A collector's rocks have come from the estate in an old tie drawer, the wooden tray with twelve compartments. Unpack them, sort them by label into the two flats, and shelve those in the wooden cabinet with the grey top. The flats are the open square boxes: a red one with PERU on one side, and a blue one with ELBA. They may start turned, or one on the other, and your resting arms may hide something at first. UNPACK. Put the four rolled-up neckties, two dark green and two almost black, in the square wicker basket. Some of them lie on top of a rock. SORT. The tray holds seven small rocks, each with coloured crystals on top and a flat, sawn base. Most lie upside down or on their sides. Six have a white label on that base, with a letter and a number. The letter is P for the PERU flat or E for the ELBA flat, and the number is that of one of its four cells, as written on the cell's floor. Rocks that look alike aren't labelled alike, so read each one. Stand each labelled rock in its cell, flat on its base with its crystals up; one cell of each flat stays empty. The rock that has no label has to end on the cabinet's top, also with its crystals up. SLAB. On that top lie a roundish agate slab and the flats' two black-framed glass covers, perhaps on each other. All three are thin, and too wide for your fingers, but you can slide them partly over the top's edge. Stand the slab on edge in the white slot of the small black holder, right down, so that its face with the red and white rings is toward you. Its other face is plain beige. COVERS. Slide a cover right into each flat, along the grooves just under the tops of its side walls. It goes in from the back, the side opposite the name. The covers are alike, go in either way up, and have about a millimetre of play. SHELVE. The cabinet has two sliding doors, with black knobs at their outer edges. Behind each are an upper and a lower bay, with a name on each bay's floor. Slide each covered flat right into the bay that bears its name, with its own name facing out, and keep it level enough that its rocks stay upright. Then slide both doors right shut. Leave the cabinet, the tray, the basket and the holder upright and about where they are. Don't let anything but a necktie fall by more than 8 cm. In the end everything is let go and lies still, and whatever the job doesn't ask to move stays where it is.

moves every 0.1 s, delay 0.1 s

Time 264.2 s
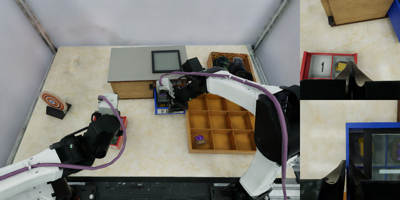C559 R517660334427568491497510599004 L466646323514541590599500484000

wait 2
R501500502
R500501505502500500497
R500503510504500500497
R500506516505500500497
R500508521507500500497
R500509525507500500497
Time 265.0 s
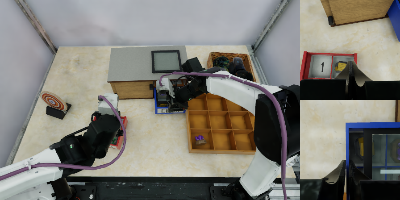C559 R517661337427569494497506600004 L466646323514541590599500484000

R499508522505500500497
R498507518503500500497
R497506511
R497504506
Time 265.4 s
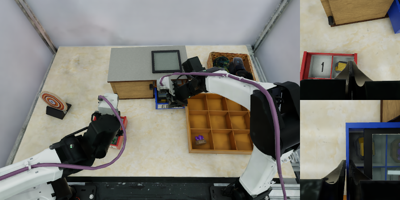C559 R518664342428569499497499600004 L466646323514541590599500484000

R497502503
R498502501497501500497
R498501500496501500514
R498501499496501500511
